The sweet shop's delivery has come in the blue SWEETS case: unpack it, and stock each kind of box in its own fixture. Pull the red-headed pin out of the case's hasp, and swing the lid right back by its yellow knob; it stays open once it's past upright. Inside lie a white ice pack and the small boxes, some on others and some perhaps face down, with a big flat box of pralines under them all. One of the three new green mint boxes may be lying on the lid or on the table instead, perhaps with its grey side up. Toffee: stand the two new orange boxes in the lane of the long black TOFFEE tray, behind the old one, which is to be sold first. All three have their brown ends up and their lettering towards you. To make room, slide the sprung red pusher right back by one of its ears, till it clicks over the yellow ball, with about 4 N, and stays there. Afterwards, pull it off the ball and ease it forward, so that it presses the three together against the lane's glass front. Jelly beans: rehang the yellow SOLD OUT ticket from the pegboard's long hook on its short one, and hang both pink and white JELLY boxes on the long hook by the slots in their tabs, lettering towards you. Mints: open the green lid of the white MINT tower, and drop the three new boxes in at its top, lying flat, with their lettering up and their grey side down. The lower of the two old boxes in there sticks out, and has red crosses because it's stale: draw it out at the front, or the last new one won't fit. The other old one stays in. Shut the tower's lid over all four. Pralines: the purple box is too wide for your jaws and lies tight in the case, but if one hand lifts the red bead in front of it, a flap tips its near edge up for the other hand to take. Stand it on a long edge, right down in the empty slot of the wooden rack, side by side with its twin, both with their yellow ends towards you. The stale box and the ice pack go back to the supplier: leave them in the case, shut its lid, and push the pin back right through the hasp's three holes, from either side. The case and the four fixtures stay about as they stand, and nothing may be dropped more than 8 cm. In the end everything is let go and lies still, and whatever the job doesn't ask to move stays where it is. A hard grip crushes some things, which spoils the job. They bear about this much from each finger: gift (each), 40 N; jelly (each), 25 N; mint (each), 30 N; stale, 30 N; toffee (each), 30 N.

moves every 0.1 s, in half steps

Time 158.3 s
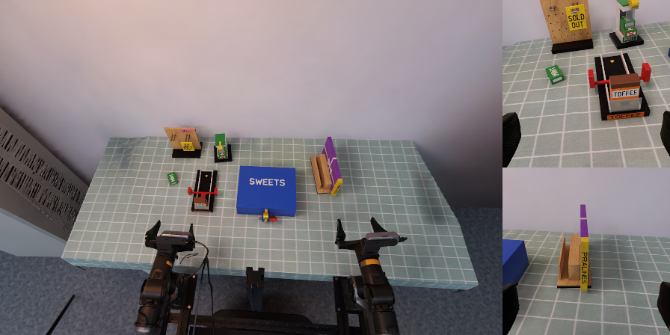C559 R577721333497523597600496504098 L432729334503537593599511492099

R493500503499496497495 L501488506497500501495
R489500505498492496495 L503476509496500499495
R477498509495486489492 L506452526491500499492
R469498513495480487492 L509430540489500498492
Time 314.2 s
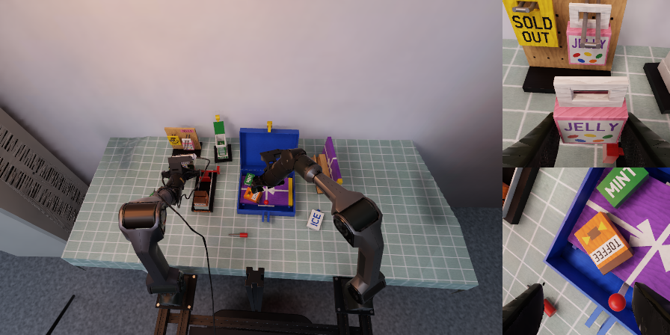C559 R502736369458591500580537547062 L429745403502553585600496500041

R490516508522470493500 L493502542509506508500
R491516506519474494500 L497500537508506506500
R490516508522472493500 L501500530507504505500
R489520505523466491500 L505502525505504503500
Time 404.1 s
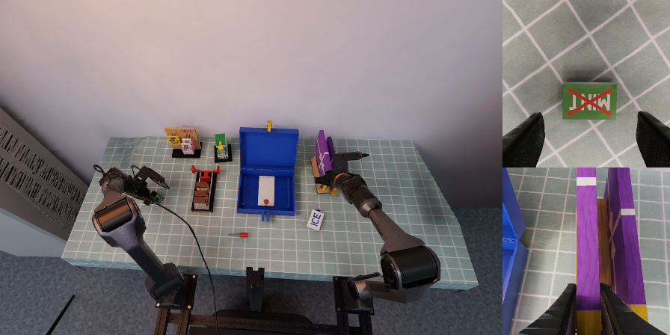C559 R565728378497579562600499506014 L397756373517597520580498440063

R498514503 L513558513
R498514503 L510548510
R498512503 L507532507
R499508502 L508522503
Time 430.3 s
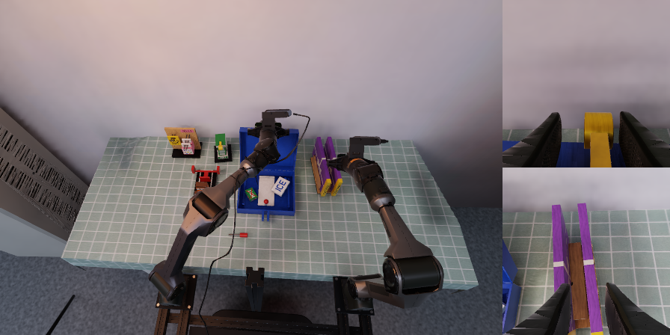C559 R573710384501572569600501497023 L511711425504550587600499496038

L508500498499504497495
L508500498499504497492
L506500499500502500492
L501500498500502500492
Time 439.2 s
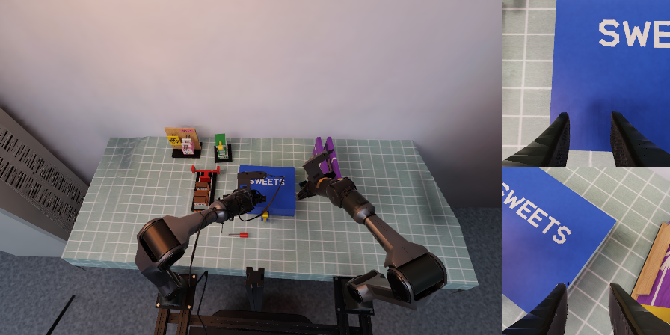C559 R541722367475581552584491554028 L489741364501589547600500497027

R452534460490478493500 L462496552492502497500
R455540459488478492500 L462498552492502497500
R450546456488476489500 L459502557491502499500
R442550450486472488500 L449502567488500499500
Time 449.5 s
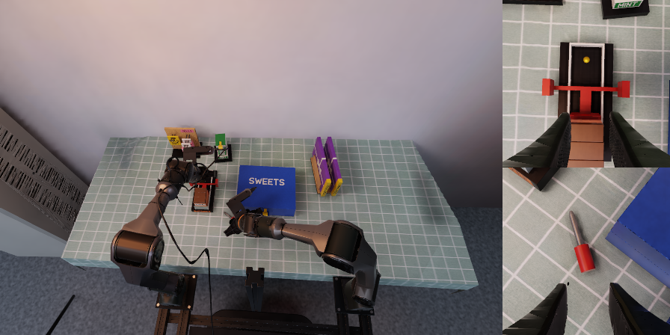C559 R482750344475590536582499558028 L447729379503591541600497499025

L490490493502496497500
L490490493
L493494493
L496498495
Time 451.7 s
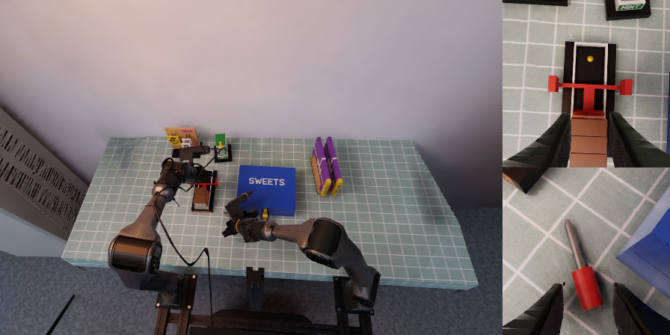C559 R479764348473587542582498557034 L445727378504591542600495501025

R498518506
R498508506
R499502504
hold
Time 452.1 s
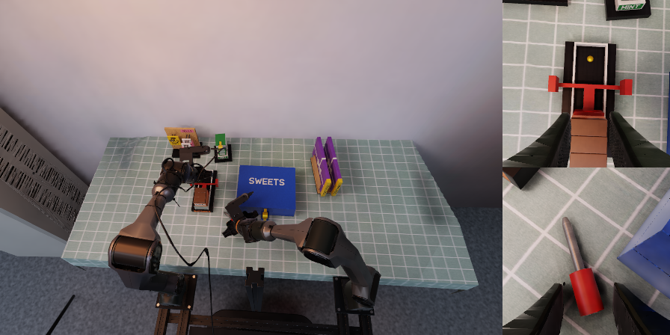C559 R478765349473587542582498557034 L445727378504591542600495501025

hold
hold
hold
R500500500499500502495
R501502498499500502495
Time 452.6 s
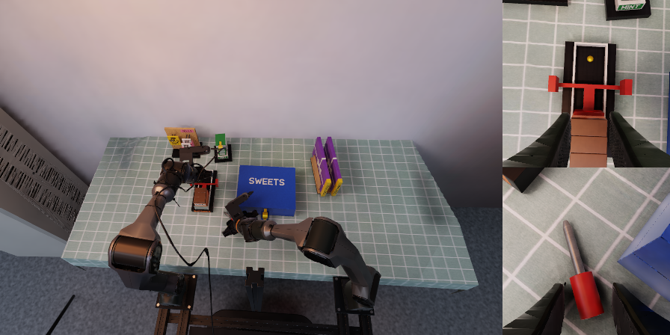C559 R478765349472586542582499557031 L445727378504591542600495501025

R501502498500500500492
R503502499500500500492
R503502499500500500492
R503502499500500500492
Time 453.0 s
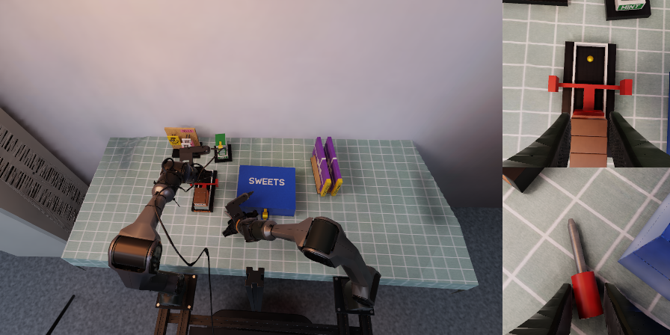C559 R478765349471586542582499557020 L445727378504591542600495501025

R501500498500500500492
R500498500500500500492
R500498500500500500495
R500498500500500500495
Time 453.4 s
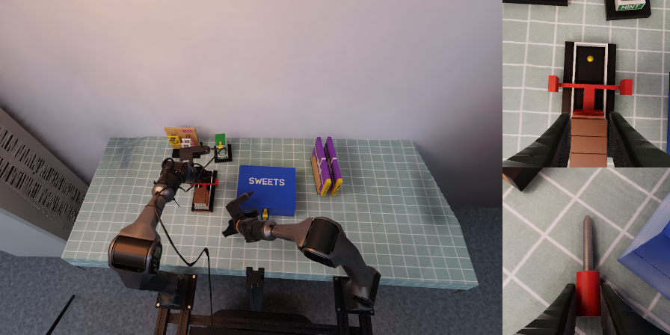C559 R478765349471586542582499557015 L445727378504591542600495501025

R500498500500500500495
R500498500500500500506
hold
R500492500
R500484500
R500458500
R499434502
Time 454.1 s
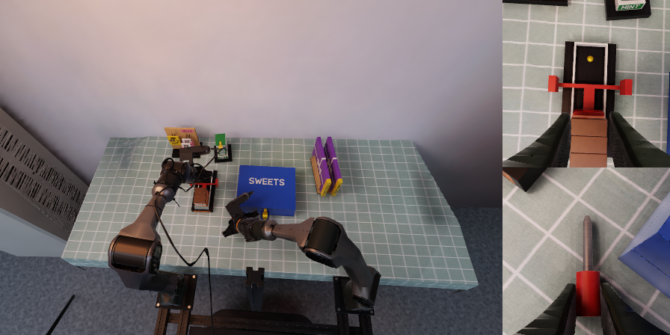C559 R478763348471587541582500558015 L445727378504591542600495501025

R498428503
R497434505
R498458503
R498476503
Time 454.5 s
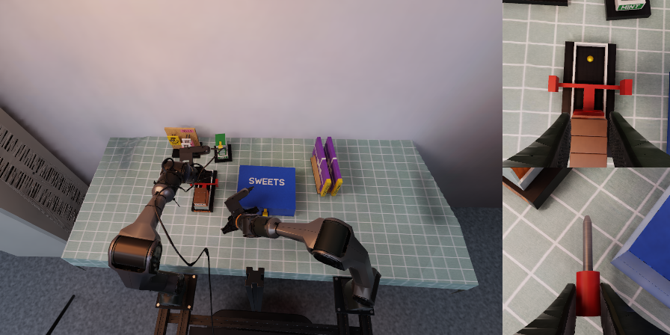C559 R479755349471587541582500557015 L445727378504591542600495501025

R498486503
R495488504
R495488504
R495486504
R495488504
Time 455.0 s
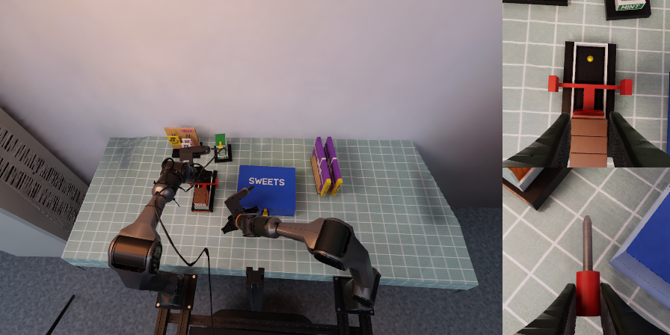C559 R479755349472587541582499557015 L445727378504591542600495501025

R496492502
hold
hold
hold
R505494489500496500500
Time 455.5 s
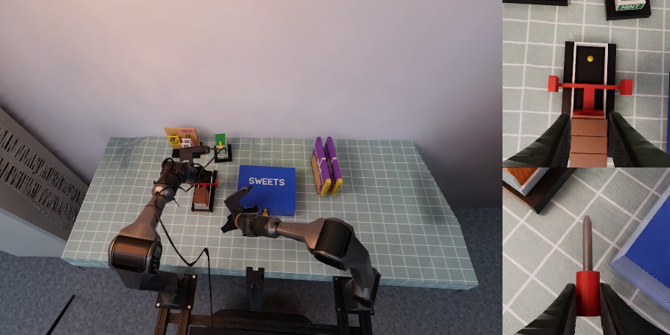C559 R478754349472586542582499557015 L445727378504591542600495501025

R510488478502490501500
R530480460502480501500
R545476446504472501500
R536480452504474501500
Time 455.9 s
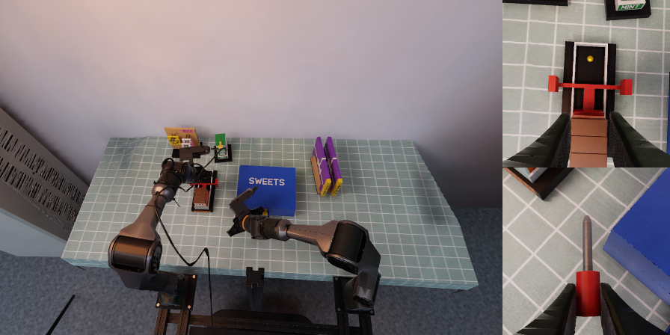C559 R484749344468586540577499564015 L445727378504591542600495501025

R541478458505472503500
R552478463508470503500
R559478463509468504500
R570480473513470506500
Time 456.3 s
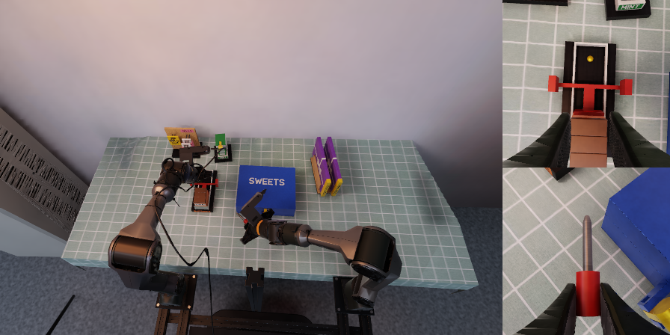C559 R493744338460583539567498574015 L445727378504591542600495501025

R575482479517468507500
R571486485517470507500
R572490491521470505500
R575492496525470505500
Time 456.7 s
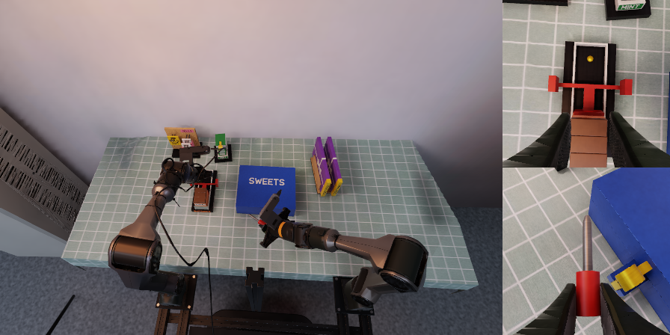C559 R506740337452578540556492583016 L445727378504591542600495501025

R561496496521476505500
R563504500527476504500
R558510501526476501500
R548510501526482501500
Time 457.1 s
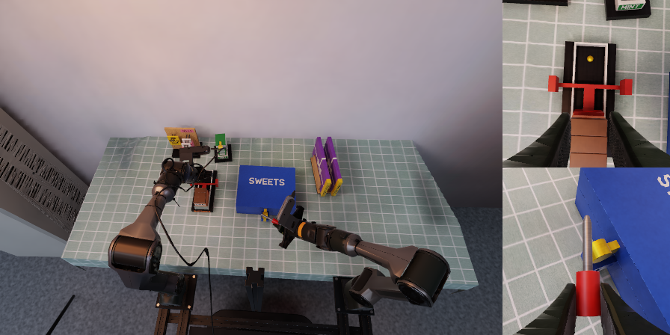C559 R517740338446572544544480587016 L445727378504591542600495501025

R524506500518490502500
R532512510523488499500
R548520516529486496500
R554534520537478489500
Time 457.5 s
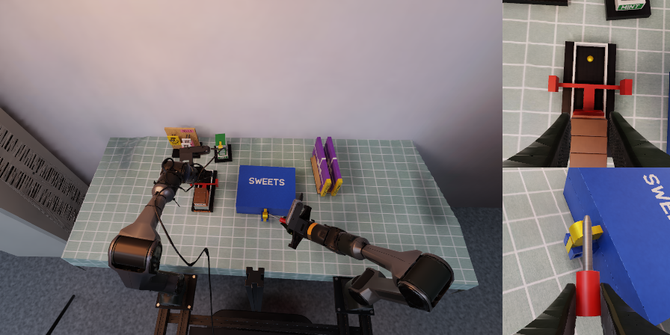C559 R524742341444567550539468586016 L445727378504591542600495501025

R549542521540474484500
R535552524538472480500
R524556521535472478500
R514542512522480486500
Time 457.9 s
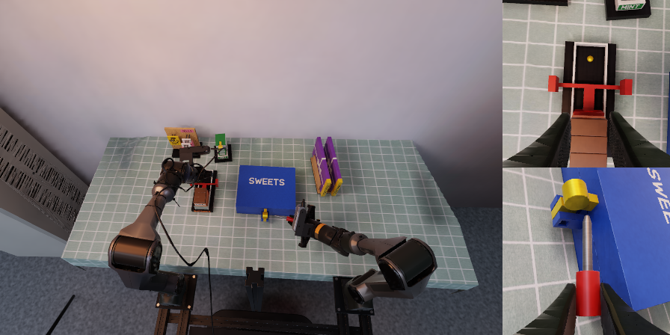C559 R530750345444562554520447582016 L445727378504591542600495501025

R505538511518484488500
R502540508512488489500
R500542507513486487500
R502530504510492492500
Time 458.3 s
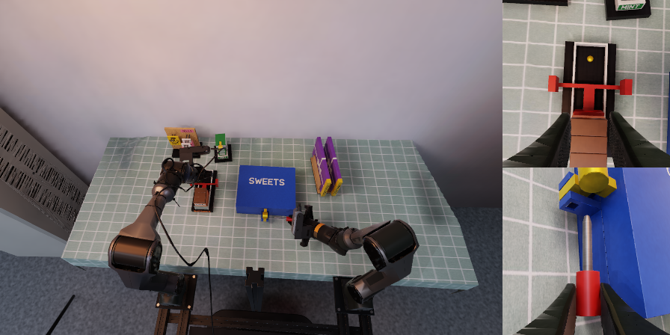C559 R530755347444562555511440579016 L445727378504591542600495501025

R496522502508494496500
R492520502504496498500
R488520499502496497500
R486518500502494497500
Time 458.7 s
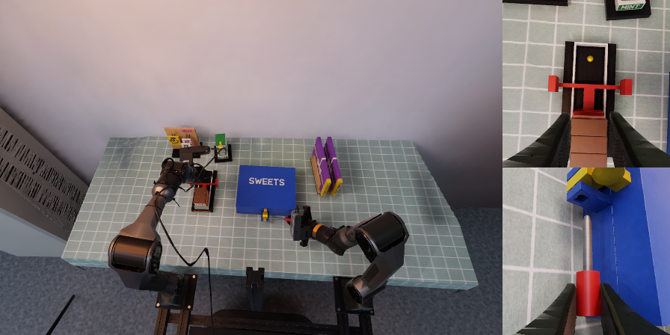C559 R529758348444562555506437577016 L445727378504591542600495501025

R487514501
R486510500
R483510500
R486506500
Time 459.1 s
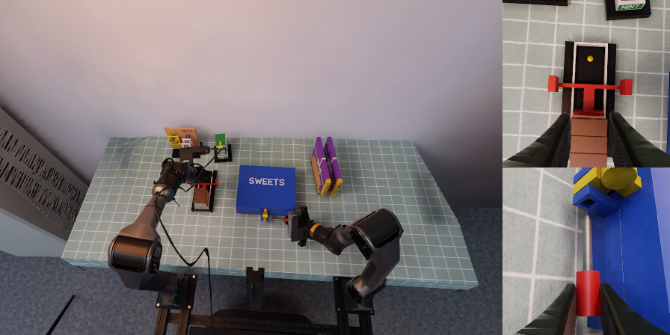C559 R527759348444562555503435576016 L445727378504591542600495501025

R491504499
R496504499
R497504498
R497504498
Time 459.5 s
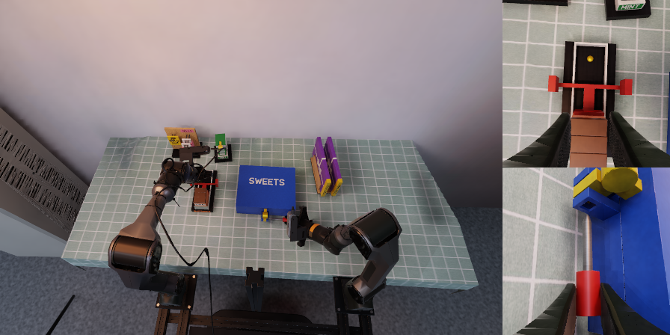C559 R527760348444562555503435576016 L445727378504591542600495501025

R497504498
R498504499
hold
hold
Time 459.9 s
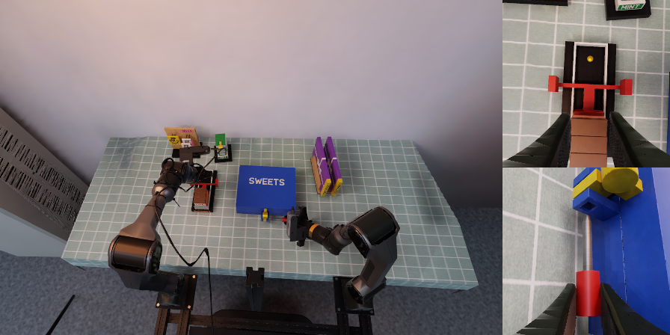C559 R526760348443561555504435576016 L445727378504591542600495501025

hold
hold
R499500497
hold
R497500501
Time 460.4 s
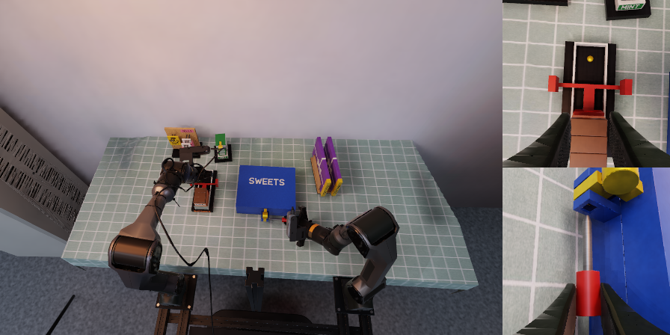C559 R526760348443561555504435576016 L445727378504591542600495501025

R496500499
R492500502500502500500
R489502502
R488500504
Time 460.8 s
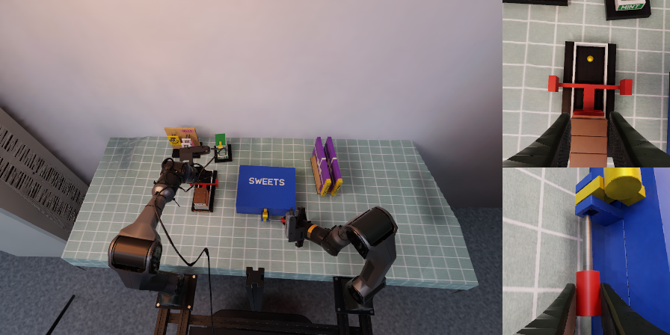C559 R525760348444561555504435576016 L445727378504591542600495501025

R487500505
R487500505
R488502504
R491502503
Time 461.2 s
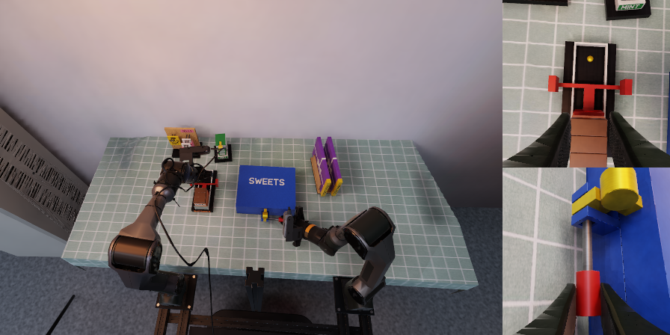C559 R523760348443561556505435576016 L445727378504591542600495501025

R493502503
R496504502
hold
hold
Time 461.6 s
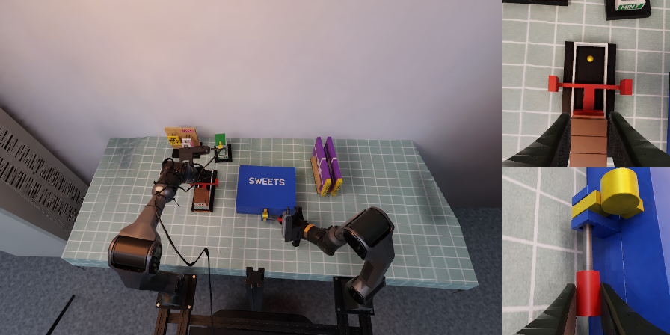C559 R522760348443561556505435576016 L445727378504591542600495501025

hold
hold
hold
hold
hold
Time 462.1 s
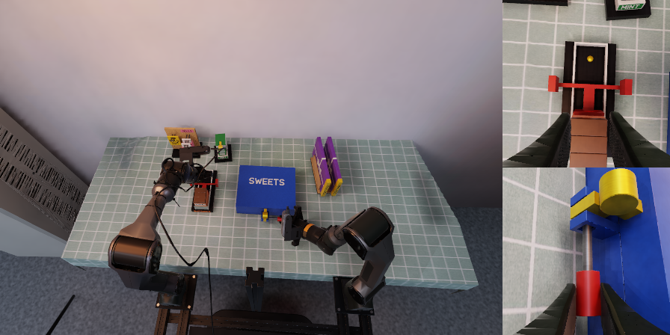C559 R522760349443561556505435576016 L445727378504591542600495501025

hold
R500502500
R498502499
R493502500
R488502499
R483502500
R480502501
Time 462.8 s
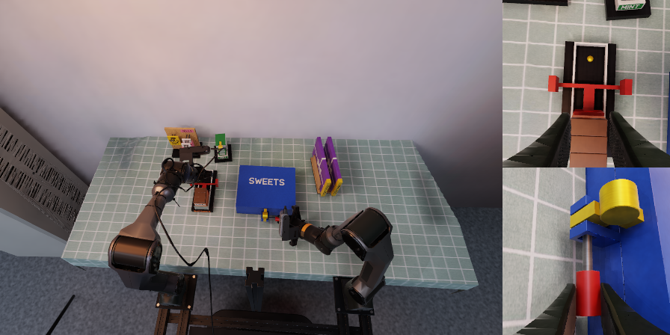C559 R520760349444561556505435576016 L445727378504591542600495501025

R476502500
R476502500
R477502501
R480502501
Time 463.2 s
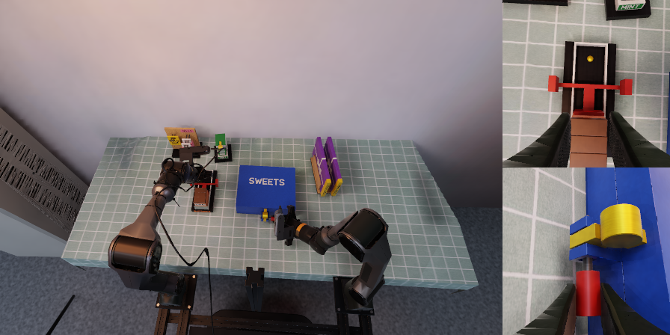C559 R516760349444561556505435576016 L445727378504591542600495501025

R486502500
R490502500
R496502499
hold
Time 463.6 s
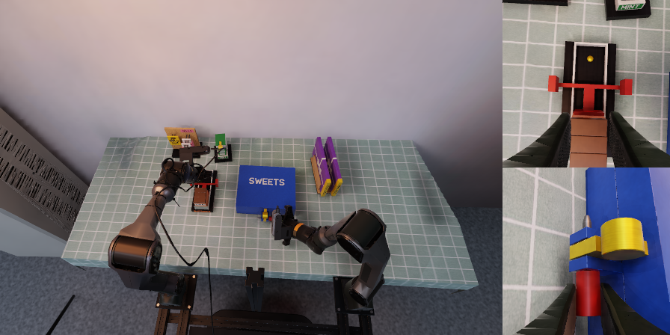C559 R514760349444561556505435576016 L445727378504591542600495501025

R500502500500500500514
R500502500500500500510
R500500500500500500505
R497496501
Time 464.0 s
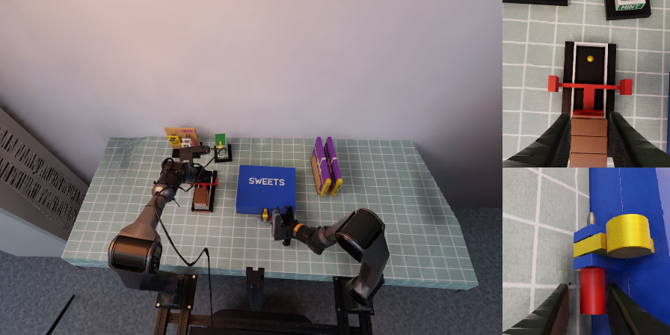C559 R514761349444562555505436577026 L445727378504591542600495501025

R497496501
R499496502
R499494502
R499496502
R499492497
R502488494
R511476484
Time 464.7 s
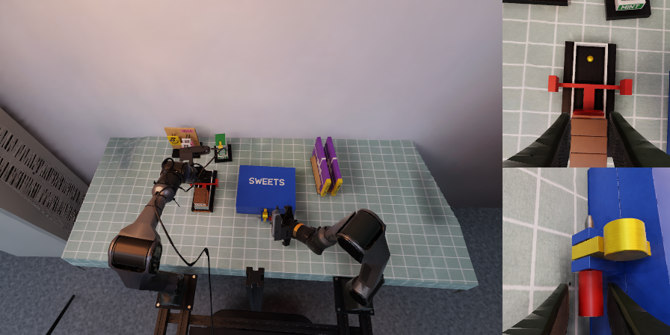C559 R514759349444561556505435576026 L445727378504591542600495501025

R520466470
R532452454498500499514
R538442444497500498514
R539440447497500498508
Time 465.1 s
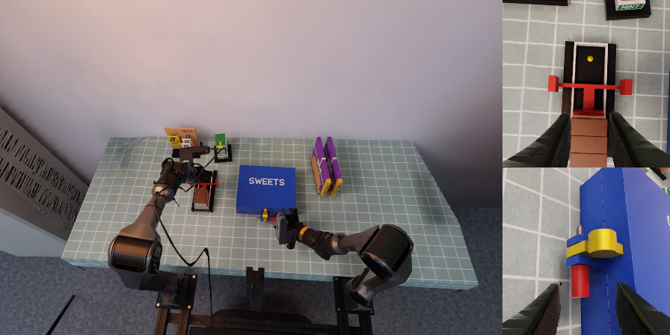C559 R517750343443560556506434575039 L445727378504591542600495501025

R537444450
R529460462
R523474470
R518492481
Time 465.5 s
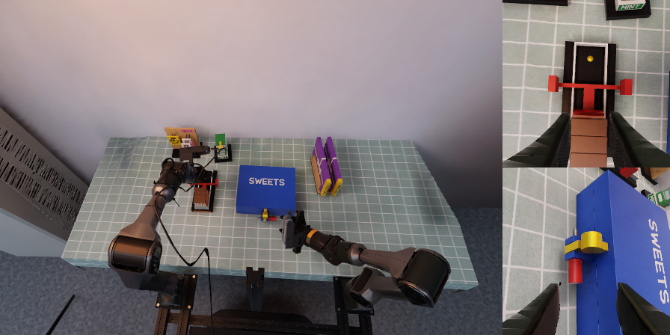C559 R520742338443560556506435575039 L445727378504591542600495501025

R513502487
R508506491
R506506495
R506506495
R506506495
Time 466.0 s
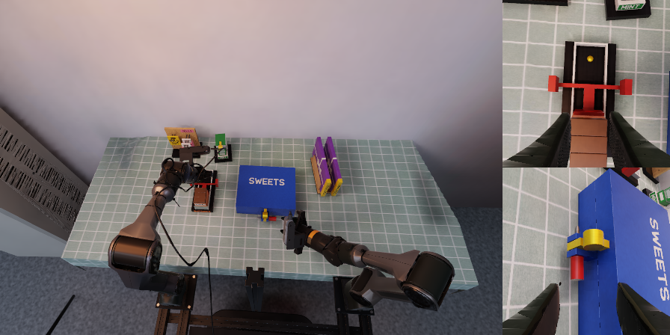C559 R522742337443561556505435576039 L445727378504591542600495501025

R505504493
R502502497
hold
hold
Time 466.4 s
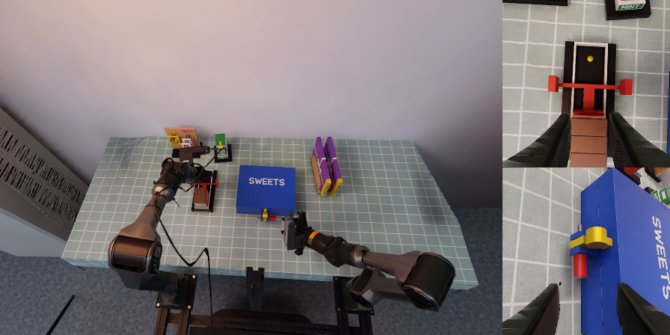C559 R522742337444561555505435576039 L445727378504591542600495501025

hold
hold
hold
hold
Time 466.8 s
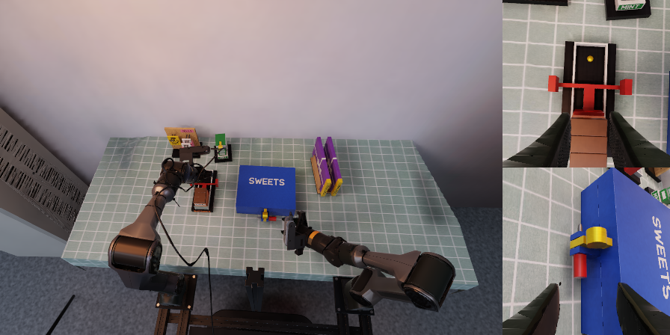C559 R522742337444561555505435576039 L445727378504591542600495501025

hold
hold
hold
hold
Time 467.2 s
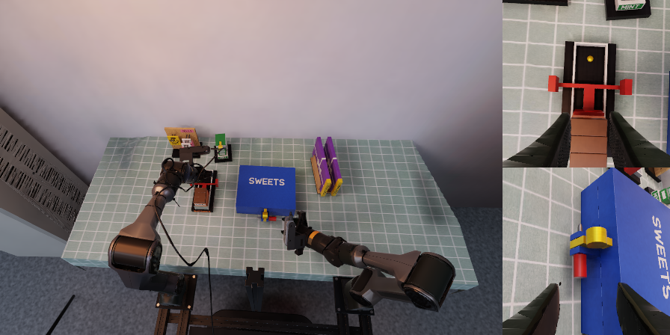C559 R522742337444561555505435576039 L445727378504591542600495501025

hold
hold
hold
hold
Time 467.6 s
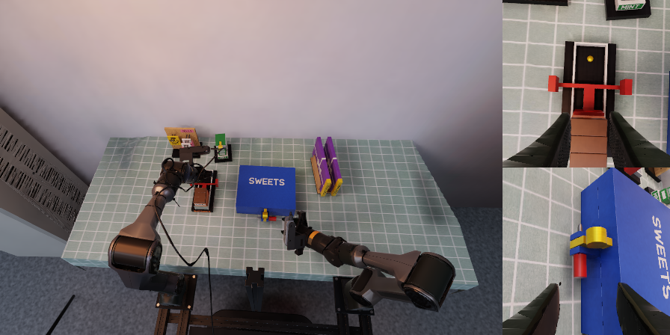C559 R522742337444561555505435576039 L445727378504591542600495501025

done
